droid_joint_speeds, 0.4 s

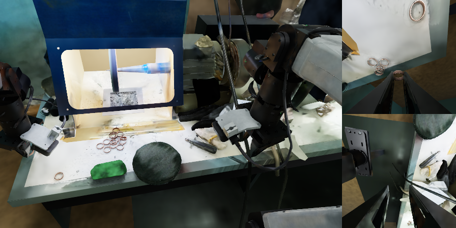R joints -1 71 69 -88 1 -101, 180 -256 191, 0 -1 -100, 99 17 -1, 44. L joints 6 106 70 -53 -6 117, 327 303 51, 1 10 -100, -94 34 2, 22. Camera -84 3 549, 72 -18 -67, -16 -98 9

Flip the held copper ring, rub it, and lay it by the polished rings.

[0.00, 0.00, 0.00, 0.00, 0.00, 0.00, 0.55, -0.03, 0.04, -0.19, 0.23, 0.00, -0.03, 0.81]
